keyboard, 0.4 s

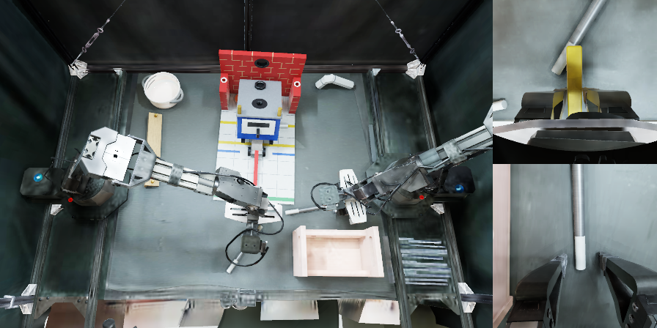R 274 952 201, -31 95 -3, -15 -1 99, 37. L 31 943 160, 1 100 -6, -100 2 7, 16. Camera 965, 1 95 33, 100 -1 0

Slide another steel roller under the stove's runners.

R> x4 L> x16
